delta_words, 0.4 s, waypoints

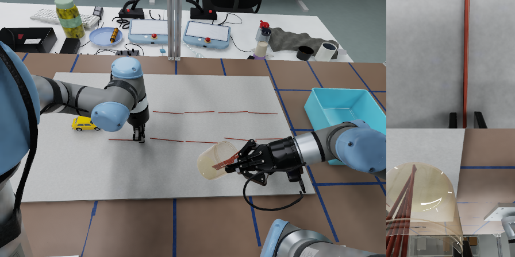R 138 542 293, -86 50 -6, 6 -1 -100, 4. L -139 685 483, 0 100 0, -3 0 100, 18. Camera 711, 6 79 62, 100 -7 0

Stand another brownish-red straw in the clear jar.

R right 0 tipaway 0 close 4 L right 2 down 3 tipaway 0 close 1
